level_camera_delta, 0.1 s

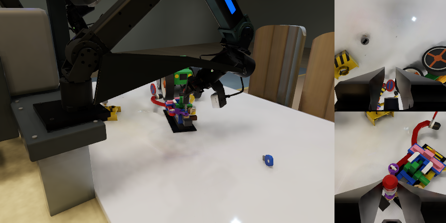R 65 238 753, -59 70 41, 56 -1 83, 20. L -306 159 1044, 34 91 26, 34 -37 87, 18. Camera 383, 0 37 93, 100 0 0

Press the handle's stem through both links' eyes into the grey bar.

R501501500499500499489 L500500500500500500499
